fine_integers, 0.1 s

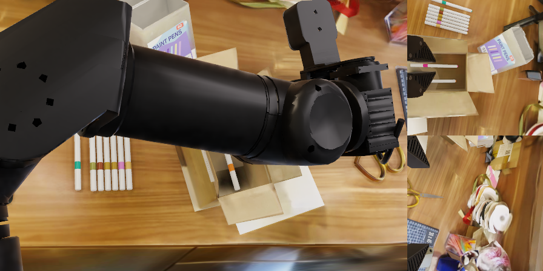R 374 -461 270, 76 27 -59, 35 -93 3, 108. L 426 -75 197, 29 16 -94, 19 -98 -11, 15. Camera 146 193 863, 34 -26 -90, -10 -96 25
37415,-46112,27023,-26402,-5083,-13495,10780,42576,-7525,19728,-29566,-2571,-4609,1482

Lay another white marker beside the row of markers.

37415,-46112,27023,-26402,-5083,-13495,10780,42696,-7393,18509,-29396,-2603,-4473,1400
